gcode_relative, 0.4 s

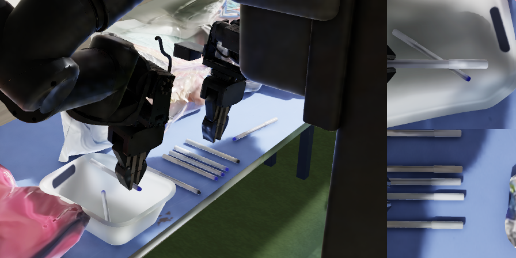R 157 -24 71, 9 20 -98, 1 -98 -20, 15. L 152 232 97, 15 9 -99, -13 -99 -11, 7. Camera -499 881 724, 53 -68 -50, -79 -62 0

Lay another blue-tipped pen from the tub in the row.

T1 G91 G1 X0.0 Y-22.3 Z4.2 A0.1 B1.7 C-7.9 S22.4
T2 G91 G1 X-4.0 Y-42.6 Z9.7 A-3.5 B-1.1 C0.2 S0.0
